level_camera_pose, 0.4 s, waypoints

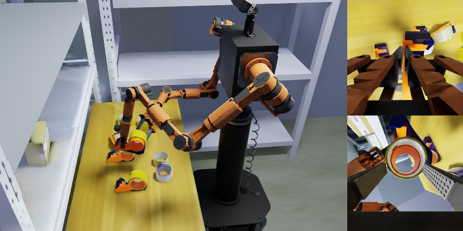R -160 960 1236, -37 27 -89, 41 91 10, 72. L -247 978 1173, -21 97 13, 7 -12 99, 4. Camera 1173, 0 56 83, 100 0 0
R460740559463527411541591510072 L438745543479597513507488599004

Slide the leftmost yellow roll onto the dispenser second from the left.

R460741553463527411541591510072 L438744544479597514507487599000
